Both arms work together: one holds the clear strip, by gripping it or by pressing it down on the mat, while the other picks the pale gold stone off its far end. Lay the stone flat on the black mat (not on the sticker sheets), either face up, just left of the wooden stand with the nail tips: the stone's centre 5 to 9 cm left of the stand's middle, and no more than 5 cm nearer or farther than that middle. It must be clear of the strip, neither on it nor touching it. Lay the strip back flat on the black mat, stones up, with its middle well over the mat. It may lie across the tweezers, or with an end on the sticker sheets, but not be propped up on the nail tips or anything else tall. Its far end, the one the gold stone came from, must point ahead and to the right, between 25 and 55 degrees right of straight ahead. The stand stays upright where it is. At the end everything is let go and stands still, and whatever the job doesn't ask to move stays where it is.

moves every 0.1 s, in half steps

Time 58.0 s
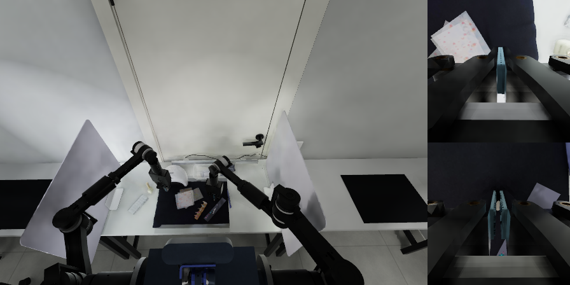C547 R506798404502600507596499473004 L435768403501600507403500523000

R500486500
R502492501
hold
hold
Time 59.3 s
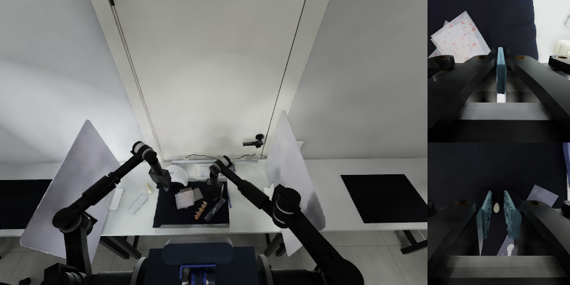C547 R507798405503600507596499472014 L435768403501600507403500523000

hold
hold
hold
R500500500500500500493
R500500500500500500493
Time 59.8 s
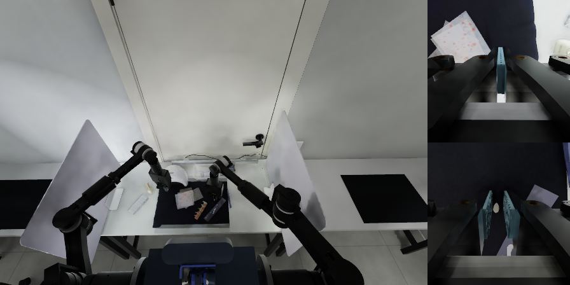C547 R507798405503600507596499472013 L435768403501600507403500523000

R500500500500500500495
hold
hold
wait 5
R499500502500500500511
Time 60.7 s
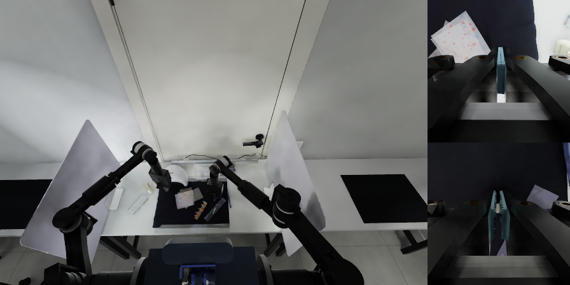C547 R507798405503600507596499472005 L435768403501600507403500523000

R500500500500500500511
R498500499500500500508
hold
hold
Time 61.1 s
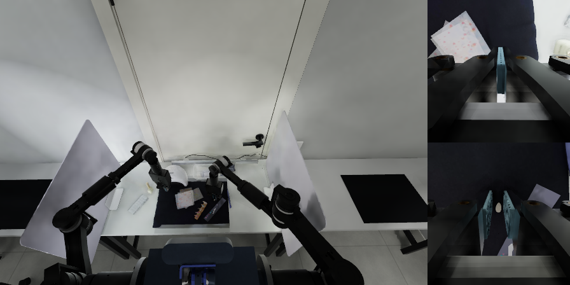C547 R507798405503600507596499472013 L435768403501600507403500523000

hold
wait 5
R500500500500500500495
R500500500500500500495
hold
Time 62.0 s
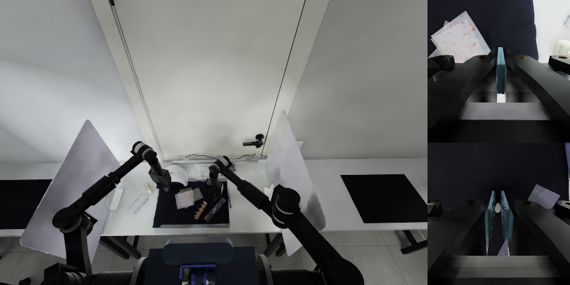C547 R507798405503600507596499472007 L435768403501600507403500523000

hold
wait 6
R500496500
R500492500
R502488501
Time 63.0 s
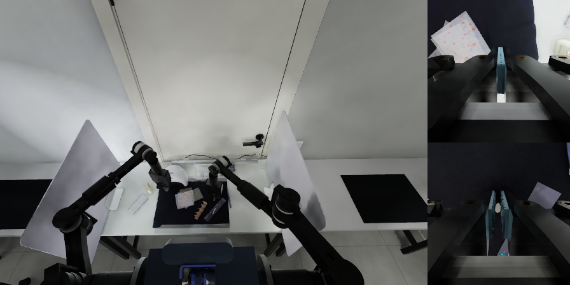C547 R506798404502600507596499473006 L435768403501600507403500523000

R500486500
R500492500
hold
hold
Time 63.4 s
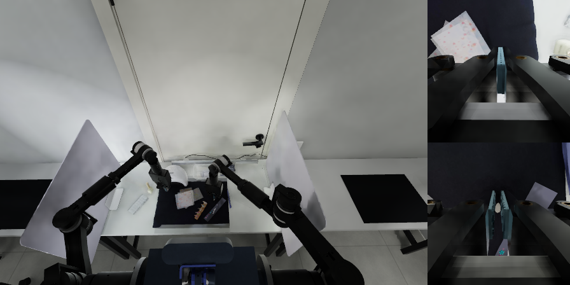C547 R506796404502600507596499473006 L435768403501600507403500523000

hold
R500496500500496500500
R498490499500492500500
R496480499500484500500
R494472498500476500500
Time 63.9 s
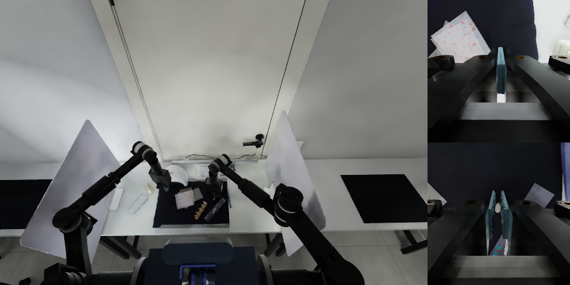C547 R505793404502600507598499482006 L435768403501600507403500523000

R494458498500468500500
R493448497500462500500
R475454490503458503500
R461462481507456503500
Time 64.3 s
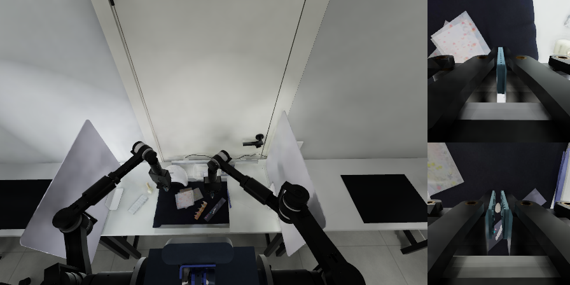C547 R503784403499600508600500509006 L435768403501600507403500523000

R445478473512458504500
R431492467513462506500
R429498463514464509500
R428500462514464509500
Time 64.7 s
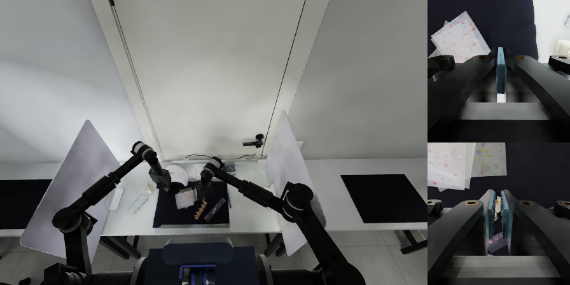C547 R487781395490598517591502541006 L435768403501600507403500523000

R428500462515464507500
R426498464515464507500
R426502464515464507500
R428506462515466507500
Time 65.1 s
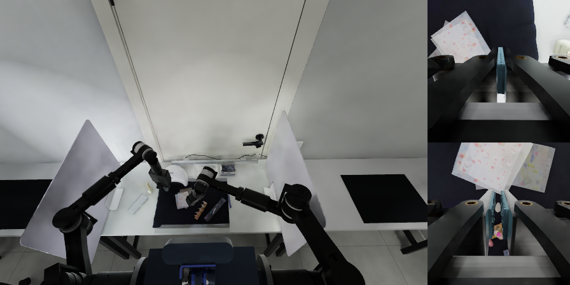C547 R471782388479595524576500564006 L435768403501600507403500523000

R449532471507476503500
R471558485502486501500
R488558490500494500500
R497548495
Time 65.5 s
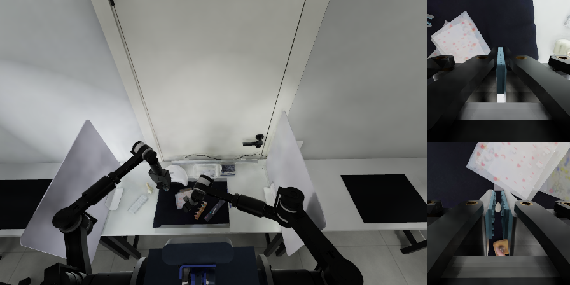C547 R466792385476594524570500571006 L435768403501600507403500523000

R498532499
R500522497
R501516498
R498512499
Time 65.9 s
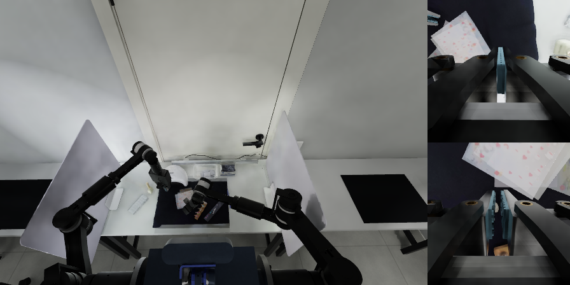C547 R466797385476594524570500571006 L435768403501600507403500523000

R497506500
hold
hold
hold
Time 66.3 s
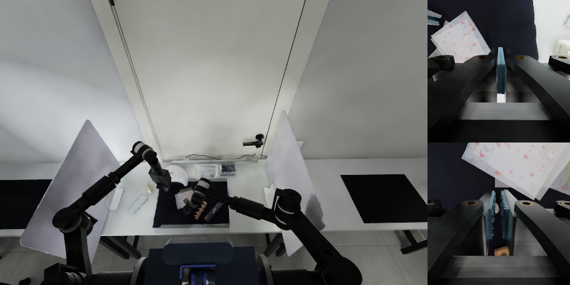C547 R466797385476594524570500571006 L435768403501600507403500523000

R500500500500500500529 L500500500500500500540
R502500501500500500529 L500500500500500500540
R500500500500500500520 L500500500500500500535
L500500500500500500515
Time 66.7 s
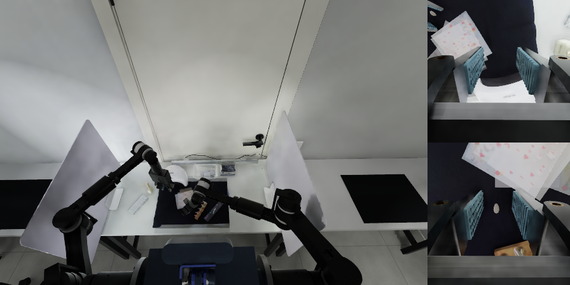C547 R466797385476594524570500572034 L435768403501600507403500523039

hold
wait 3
R500496500
R500492500
R502480501
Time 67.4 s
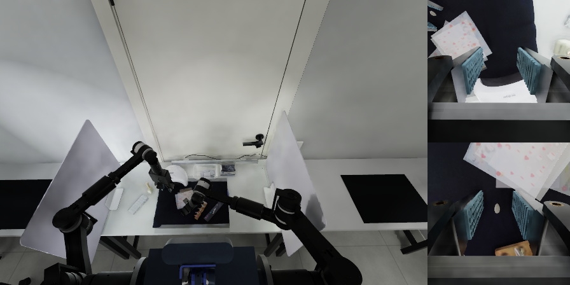C547 R465797384476594524570500572034 L435768403501600507403500523040

R500470500
R501448498
R507430498498500499500
R529424487493504492500
